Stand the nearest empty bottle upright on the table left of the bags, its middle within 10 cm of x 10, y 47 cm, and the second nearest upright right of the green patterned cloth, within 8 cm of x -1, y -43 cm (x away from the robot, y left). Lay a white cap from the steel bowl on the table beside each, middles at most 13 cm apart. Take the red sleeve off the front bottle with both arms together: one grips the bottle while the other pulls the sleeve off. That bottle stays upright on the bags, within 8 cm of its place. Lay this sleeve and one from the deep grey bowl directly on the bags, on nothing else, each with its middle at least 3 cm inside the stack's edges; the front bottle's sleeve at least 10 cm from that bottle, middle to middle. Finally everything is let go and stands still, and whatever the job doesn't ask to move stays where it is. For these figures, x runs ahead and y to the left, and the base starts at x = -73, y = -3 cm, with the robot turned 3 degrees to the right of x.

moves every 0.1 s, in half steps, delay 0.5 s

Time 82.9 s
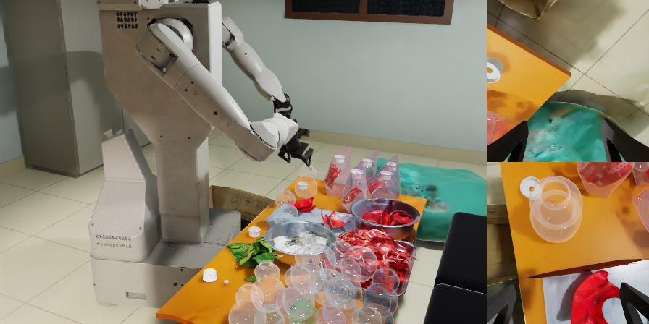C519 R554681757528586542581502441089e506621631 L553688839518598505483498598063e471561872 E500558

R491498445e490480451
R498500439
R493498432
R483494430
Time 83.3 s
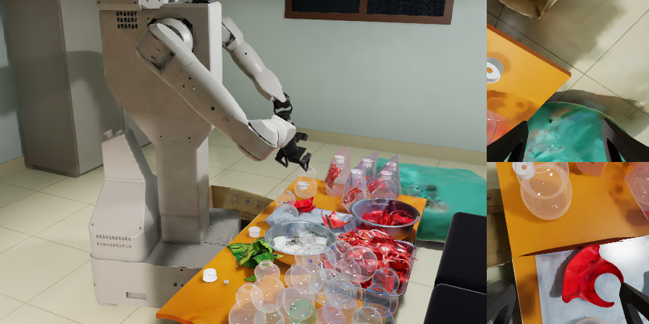C519 R552681744529587540581500441089e505616620 L553688839518598505483498598063e471561872 E500558

R491500443
R494502440498504500500
R488498435
R481494430e452490441
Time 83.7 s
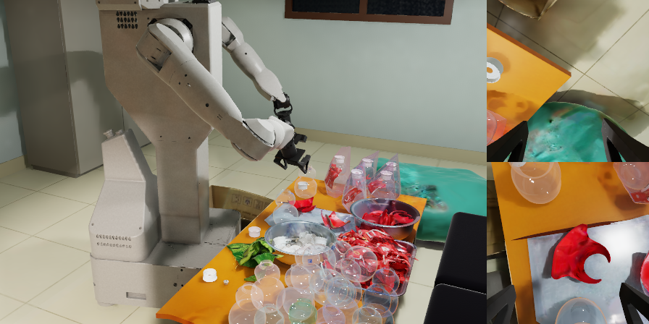C519 R550679733530586541580500441089e501612609 L553688839518598505483498598063e471561872 E500558

R489502443e459498458
R490506439498506500500
R481502434
R476496429
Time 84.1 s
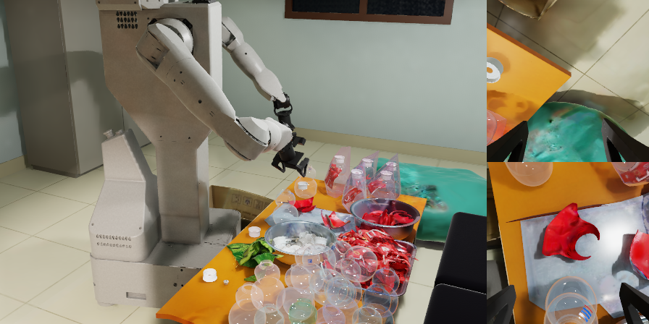C519 R547678722529587540580501440089e496609599 L553688839518598505483498598063e471561872 E500558

R486504441
R490504441498504500500e454492463
R488496437e445490458
R477496431502504500500
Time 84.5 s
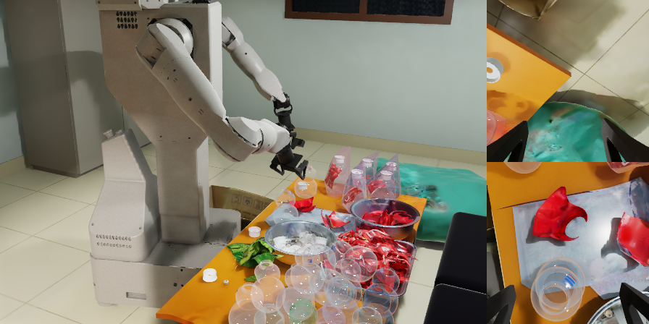C519 R545677710531586540579500439089e488606590 L553688839518598505483498598063e471561872 E500558

R479508443
R481508442
R482500438
R477496431500504500500e435478460
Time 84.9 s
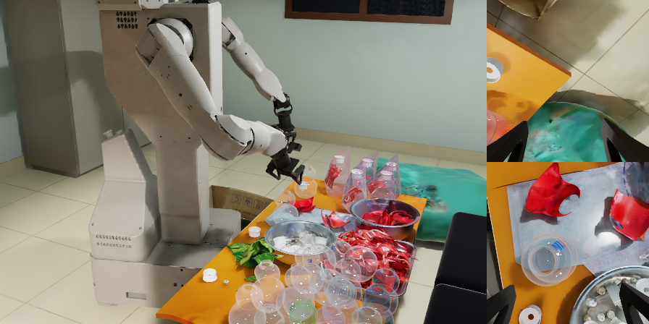C519 R543675699532586540579500439089e480602582 L553688839518598505483498598063e471561872 E500558

R486502439e445490472
R485504442
R470508440
R472500430500504500500
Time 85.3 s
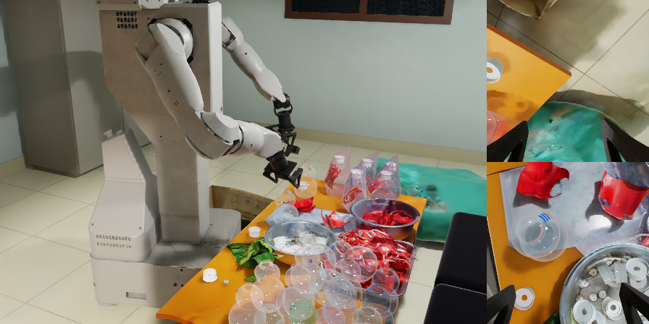C519 R537676688530586540578501438089e471598575 L553688839518598505483498598063e471561872 E500558

R486500441
R485500444e448482480
R480500440e442478479
R470504430500504502500
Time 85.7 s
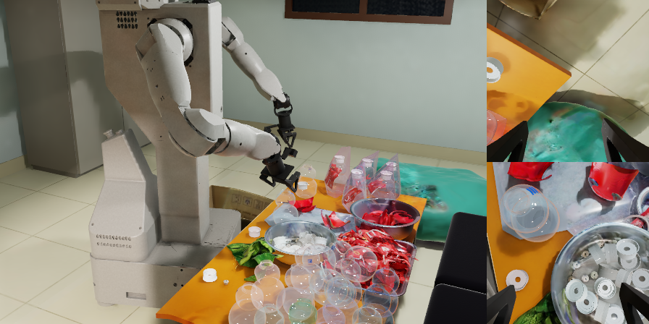C519 R534676677531587539577501437089e462593569 L553688839518598505483498598063e471561872 E500558

R472510442498506502500
R483502444
R480500440
R474500429500504500500
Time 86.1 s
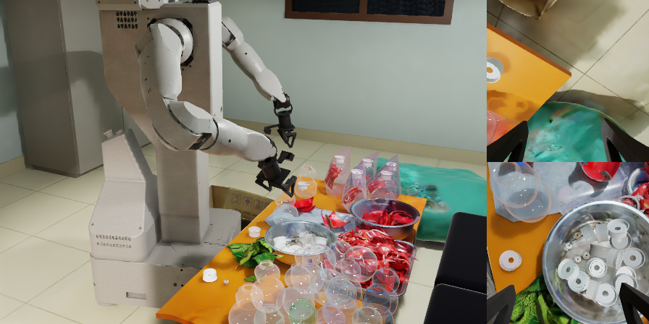C519 R532674666533586539576499435089e452587564 L553688839518598505483498598063e471561872 E500558

R482502440
R483502444
R480502440500502500500
R476502427
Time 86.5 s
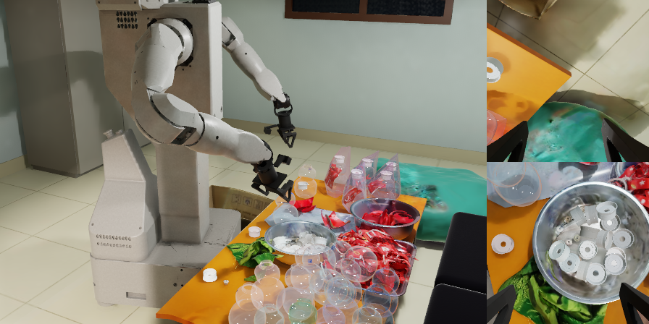C519 R528674654533586538575500434089e443581560 L553688839518598505483498598063e471561872 E500558

R482502442
R482504440498506500500
R480502438
R476502427500504502500
